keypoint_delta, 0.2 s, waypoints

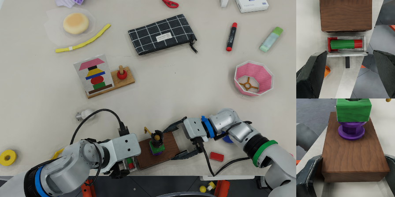R 59 648 170, -88 36 -31, -34 -1 94, 70. L -63 615 123, 40 90 13, 31 0 -95, 59. Camera 671, 0 90 44, 100 0 0

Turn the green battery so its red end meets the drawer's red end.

R500500500496500511504500489 L509521506501501500497499508
